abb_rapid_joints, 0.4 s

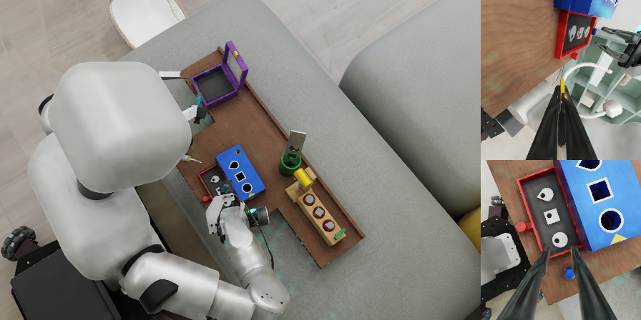R joints -71 -53 109 -27 58 -12 25, 195 -76 90, 20 53 -82, 93 -36 0, 25. L joints -6 31 -15 -11 -89 17 77, 169 86 94, -11 -84 -54, 16 -55 82, 4. Camera 101 -280 1145, 16 26 -95, 85 -53 0
T_ROB_R: MoveAbsJ [-71.4,-53.3,109.4,-27.3,57.9,-12.0,25.4], vmax, fine, tool0;
T_ROB_R: g_MoveTo 25.0;
T_ROB_L: MoveAbsJ [-6.0,30.6,-14.7,-10.7,-88.9,17.4,77.3], vmax, fine, tool0;
T_ROB_L: g_MoveTo 3.6;

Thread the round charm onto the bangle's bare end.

T_ROB_R: MoveAbsJ [-69.7,-51.5,109.5,-25.0,57.4,-12.9,23.9], vmax, fine, tool0;
T_ROB_R: g_MoveTo 25.9;
T_ROB_L: g_MoveTo 0.0;
